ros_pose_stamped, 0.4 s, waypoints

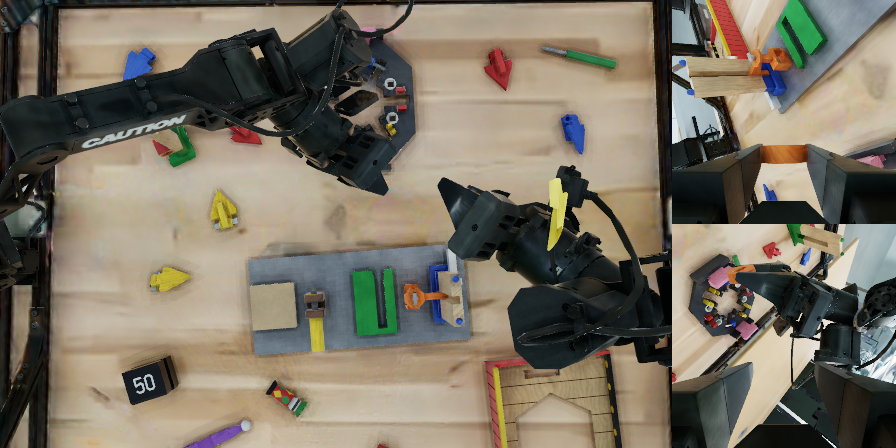R 65 -107 254, 60 61 -52, 6 61 79, 49. L 92 -21 116, -51 -60 -62, 36 51 -78, 37. Camera 3 -4 870, 5 3 -100, 0 -100 -3
right_pose: {position: {x: 0.0650, y: -0.1075, z: 0.2542}, orientation: {x: 0.163, y: 0.856, z: 0.408, w: 0.271}}
right_gripper: {position: 0.0486}
left_pose: {position: {x: 0.0917, y: -0.0210, z: 0.1157}, orientation: {x: -0.286, y: -0.854, z: 0.404, w: 0.161}}
left_gripper: {position: 0.0366}

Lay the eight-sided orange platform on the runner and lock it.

right_pose: {position: {x: 0.0651, y: -0.1075, z: 0.2540}, orientation: {x: 0.163, y: 0.856, z: 0.408, w: 0.271}}
right_gripper: {position: 0.0495}
left_pose: {position: {x: 0.0463, y: -0.0449, z: 0.1044}, orientation: {x: -0.510, y: -0.734, z: 0.447, w: 0.039}}
left_gripper: {position: 0.0000}
